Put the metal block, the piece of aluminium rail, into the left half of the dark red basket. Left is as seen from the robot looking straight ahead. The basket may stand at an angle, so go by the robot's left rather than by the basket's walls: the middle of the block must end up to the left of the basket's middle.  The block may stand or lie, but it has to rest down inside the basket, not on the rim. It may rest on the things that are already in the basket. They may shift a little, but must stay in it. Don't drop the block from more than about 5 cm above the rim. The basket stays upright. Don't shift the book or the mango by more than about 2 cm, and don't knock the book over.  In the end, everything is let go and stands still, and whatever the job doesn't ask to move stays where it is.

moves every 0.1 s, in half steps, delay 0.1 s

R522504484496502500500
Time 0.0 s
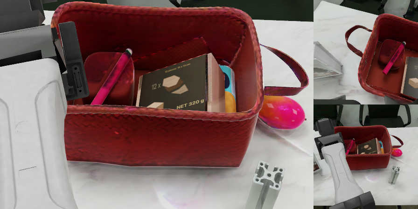C550 R460627364484572568597497525072

R543506467492504499500
R579506451488512499500
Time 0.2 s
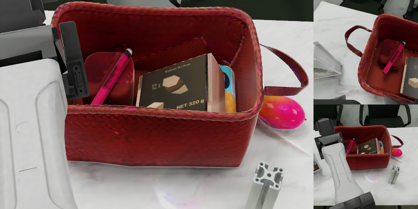C550 R462626364485571569597498524072

R602516435482516498500
R618528423475522497500
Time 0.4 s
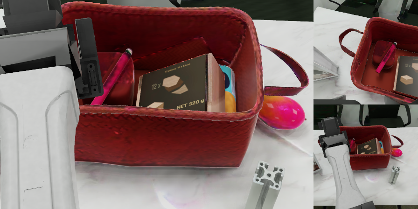C550 R468623362488569571598498518072

R622536416472524497500
R622544414468528499500
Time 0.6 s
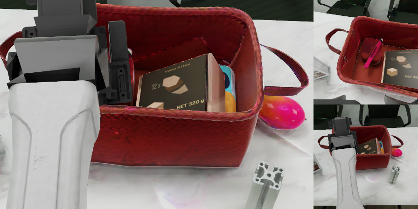C550 R479621359495569572600498509072

R620546415468528501500
R618546419470528503500
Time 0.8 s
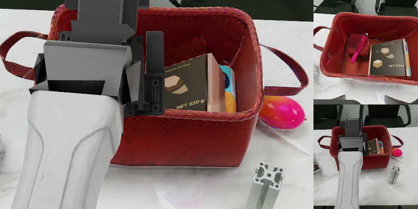C550 R491621354503571570600498498072

R616542423472528503500
R613540429476526505500
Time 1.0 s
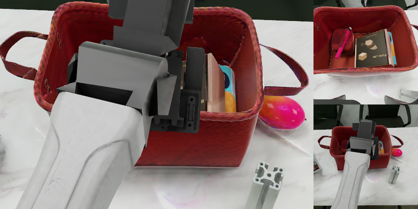C550 R503623349511574566599497486072

R610540436477524507500
R601544449479518508500
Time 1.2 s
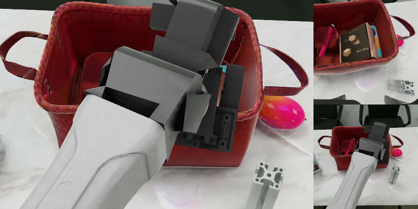C550 R514624343519576562597496475072

R592546458481512508500
R575546466485504510500
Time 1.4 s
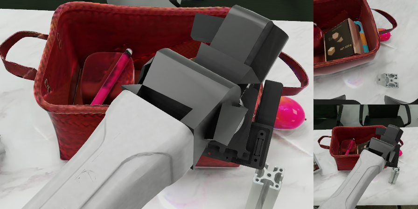C550 R524626339524578558594496466072

R565542471489500509500
R552536476493496509500
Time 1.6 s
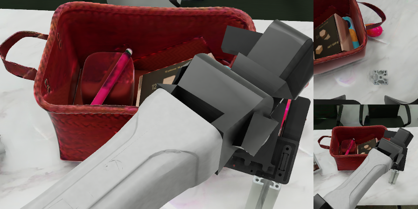C550 R530629336525580554593496463072

R544532481493496507500
R525524491495494507500
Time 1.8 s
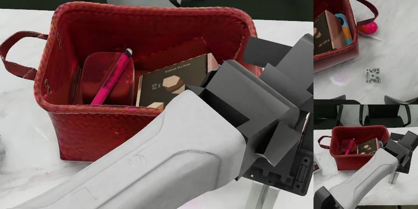C550 R535631334525581552592497461072

R512518501496494504500
R502514504498494504500
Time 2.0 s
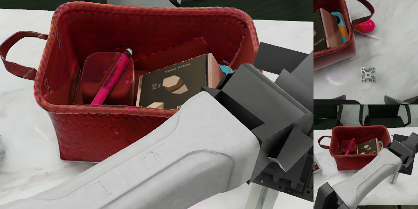C550 R537632333524582552592497461072

R502514502498496504500
R502514502498496504500
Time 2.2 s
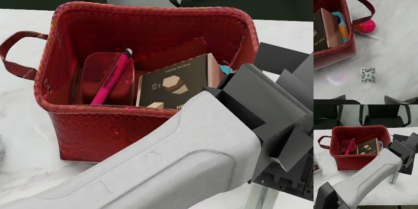C550 R537632333524582552592497462072

R502514502496496504500
R502514500496498504500
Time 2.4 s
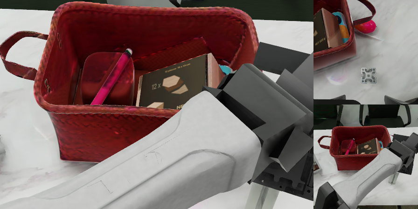C550 R537632333524582553593497463072

R502512500
R502506498
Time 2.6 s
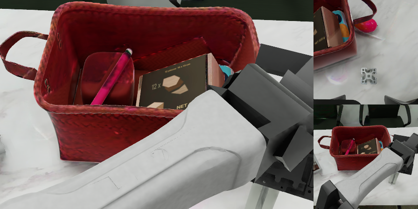C550 R537633334522583552593498464072

hold
hold
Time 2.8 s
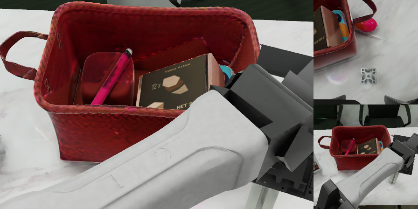C550 R537633334522583552593498464072

hold
hold
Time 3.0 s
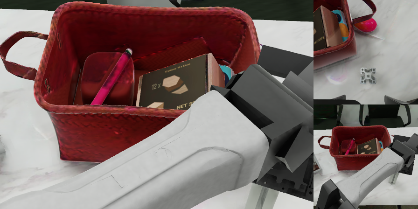C550 R538633333522583552593498464072

R518512520502502498491
R536524538505504493491
R540544550506504495495
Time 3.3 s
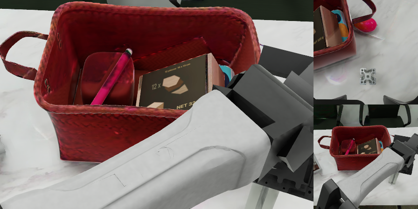C550 R539634334522583552593498464063

R533560549504504498505
R514570539
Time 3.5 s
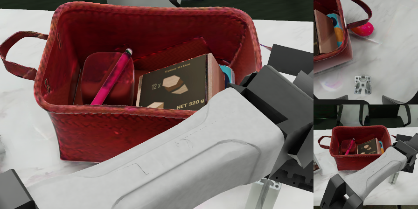C550 R543636338524581554593497463063

R501574528496504504500
R496562519494504505500
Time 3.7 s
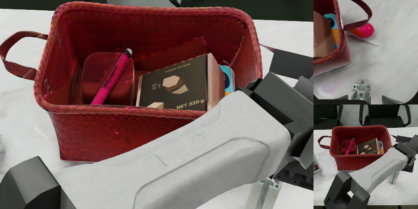C550 R544641341523581554593498464063

R495548513494506503500
R497534506496506502500
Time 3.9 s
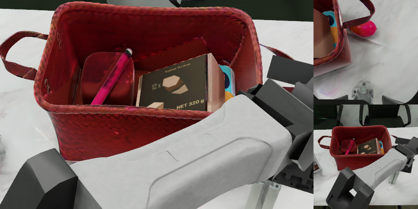C550 R544645343522581554594499465063

R494526501496506502500
R494522497494506503500
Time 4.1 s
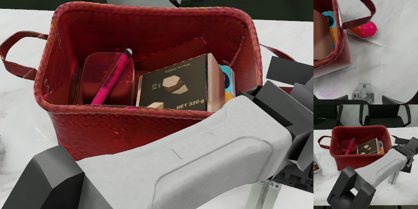C550 R544646344522581554594499465063

R491524495494506503500
R489524493492506505500
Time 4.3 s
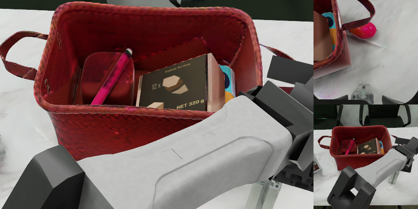C550 R544646344522581555593498464063

R491520493494504503500
R495512494496504502500
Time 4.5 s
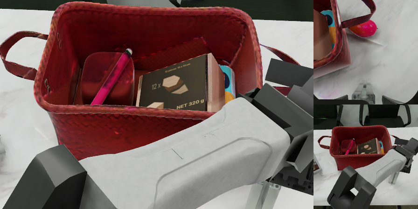C550 R544648344522582553593499464063

R498506496
hold
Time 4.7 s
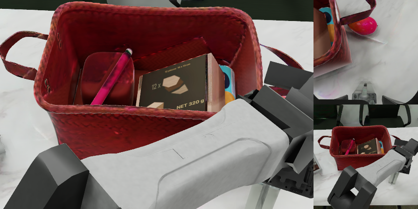C550 R543649343522583552593499463063

hold
hold
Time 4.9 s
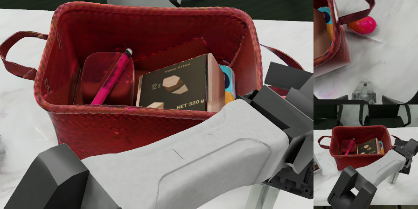C550 R543649343522583552592499462063

R500500500500498500460
R500498500500498500460
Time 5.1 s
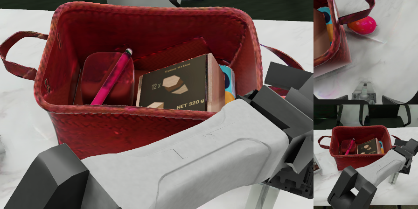C550 R543649343522583552592499462057

R498500500500498500460
R500500500500498500463
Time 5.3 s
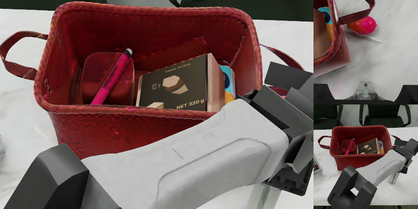C550 R543649343522583552592499462037

R500500500500498500463
R498498500500498500463
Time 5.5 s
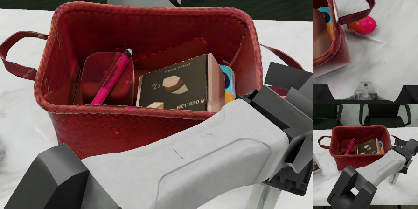C550 R543649343522583552592499462037

R485478490495500507490
R469458477487502511490
R462414482489500511490
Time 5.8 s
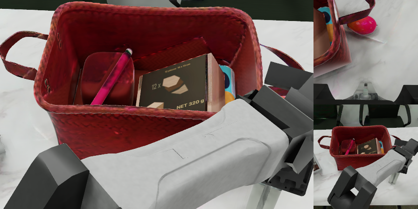C550 R543649343521583551592500462037

R461372494494500505490
R463338510504496496490
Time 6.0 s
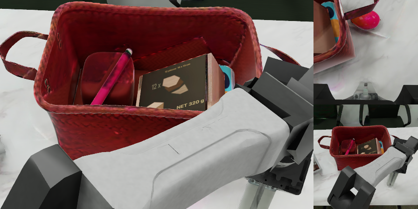C550 R540644341518586547593501463037

R457328515509494491490
R443334510511494489490
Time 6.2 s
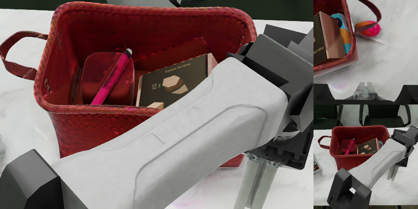C550 R538632344519584550594499465037

R434342505513496489490
R426350518517494488490
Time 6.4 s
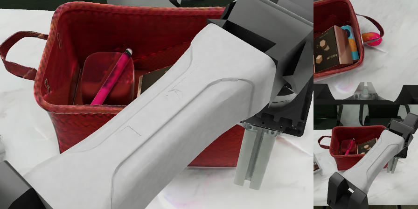C550 R535619347521582554595497468037

R423348532521494488490
R418364561523490489490
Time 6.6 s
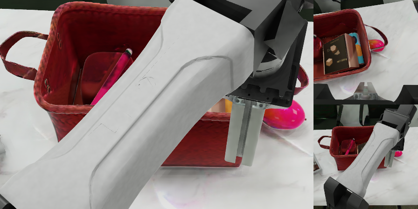C550 R529608350521579558596495472037

R419388585523490493490
R420440601514490502490
